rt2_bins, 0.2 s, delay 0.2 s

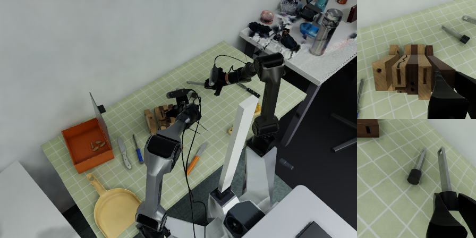R 389 -340 71, 71 29 -65, 61 -71 36, 28. L 309 -81 147, 64 -26 -72, -38 -93 -1, 22. Camera -321 443 1147, 47 -39 -79, -64 -77 0

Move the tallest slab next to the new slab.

0 128 128 128 128 128 128 213 128 128 128 128 128 128 227
